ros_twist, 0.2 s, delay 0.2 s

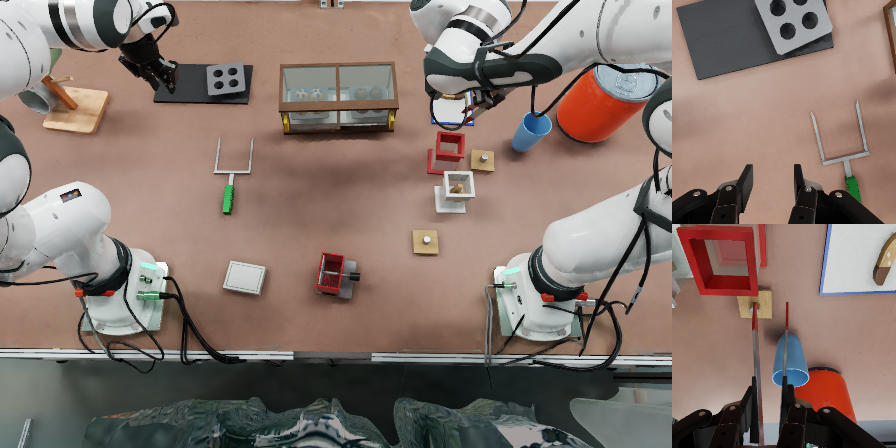R 407 -394 230, -3 -62 -79, 100 -5 0, 32. L 427 415 241, 0 0 -100, -25 -97 0, 41. Camera -234 -27 1034, 36 1 -93, 1 -100 -1

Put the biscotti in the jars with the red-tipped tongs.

right_twist: {linear: {x: 0.110, y: -0.049, z: -0.052}, angular: {x: 0.46, y: -0.01, z: -0.03}}
right_gripper: {position: 0.032}
left_twist: {linear: {x: 0.000, y: 0.000, z: 0.000}, angular: {x: 0.00, y: 0.00, z: 0.00}}
left_gripper: {position: 0.040}
